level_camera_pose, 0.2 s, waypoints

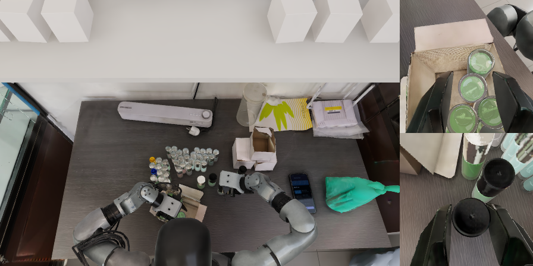R 89 955 223, -65 75 10, 16 0 99, 30. L -55 931 114, 67 65 -36, -47 0 -88, 38. Camera 1038, 1 91 42, 100 -1 0
R522739306435575510516500599030 L486733279567565464453500412038

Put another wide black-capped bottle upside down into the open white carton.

R522733306434574511516500599000 L486730279570562464455498411052
